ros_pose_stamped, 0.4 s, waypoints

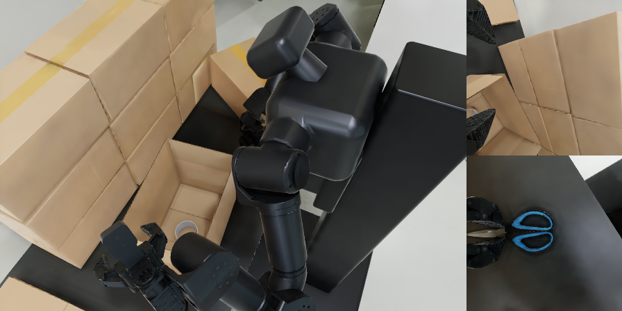R 200 -161 14, -1 0 -100, 48 88 0, 16. L 272 443 466, 75 -31 -58, -38 -92 0, 95. Camera -87 583 1229, 25 -50 -83, -90 -43 -1
right_pose: {position: {x: 0.1999, y: -0.1609, z: 0.0142}, orientation: {x: -0.250, y: -0.968, z: 0.000, w: 0.002}}
right_gripper: {position: 0.0156}
left_pose: {position: {x: 0.2720, y: 0.4426, z: 0.4662}, orientation: {x: 0.872, y: -0.173, z: 0.448, w: 0.091}}
left_gripper: {position: 0.0946}

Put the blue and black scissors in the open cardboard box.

right_pose: {position: {x: 0.2027, y: -0.1629, z: 0.0162}, orientation: {x: -0.253, y: -0.967, z: -0.001, w: 0.000}}
right_gripper: {position: 0.0000}
